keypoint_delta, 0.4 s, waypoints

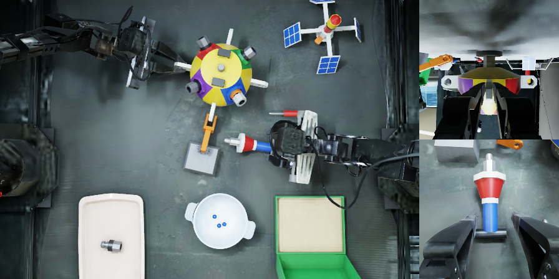R 121 870 56, -72 69 11, 15 -1 99, 41. L -75 845 229, 93 29 -22, 23 0 97, 8. Camera 907, -1 100 8, 100 1 0

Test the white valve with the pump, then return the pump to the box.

R484518499503502502500502493 L500500500498500493502500508
